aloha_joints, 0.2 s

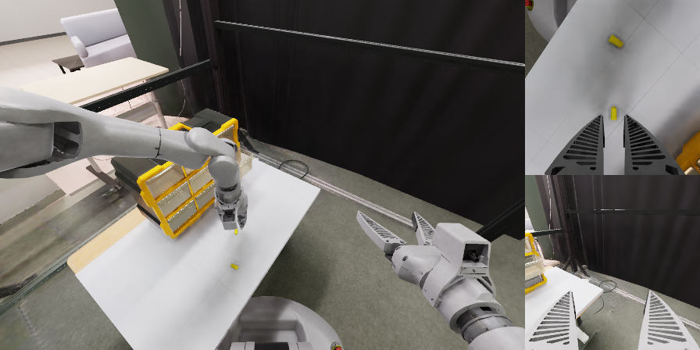R joints -127 4 9 -163 6 -17 5, 345 -274 282, 93 -3 -36, -3 -100 0, 119. L joints -32 36 116 -93 26 -19 -56, 474 121 39, 8 1 -100, -8 100 0, 34. Base. Camera 56 25 707, 71 0 -70, 0 -100 0
[-0.566, 0.636, 2.030, -1.617, 0.456, -0.337, -0.974, 0.28, -2.221, 0.077, 0.163, -2.842, 0.105, -0.290, 0.094, 0.99, 0.000, 0.000, 0.000]

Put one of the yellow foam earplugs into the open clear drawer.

[-0.560, 0.633, 2.031, -1.595, 0.462, -0.361, -0.954, 0.30, -2.221, 0.077, 0.163, -2.842, 0.105, -0.290, 0.094, 0.99, 0.000, 0.000, -0.001]
